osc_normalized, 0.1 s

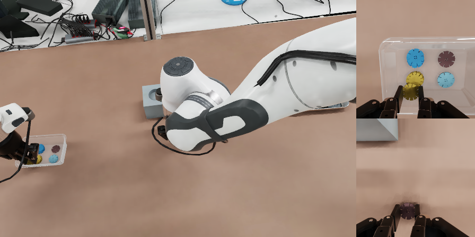R 447 -56 22, -3 4 -100, 2 -100 -4, 28. L 434 436 36, -3 1 -100, -7 -100 0, 28. Camera 57 -42 799, 52 -2 -85, -11 -99 -4

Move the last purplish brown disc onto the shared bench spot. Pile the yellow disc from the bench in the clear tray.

[0.000, 0.000, 0.000, 0.000, 0.000, 0.000, 0.35, 0.001, 0.000, 0.002, 0.000, 0.000, 0.000, 0.81]
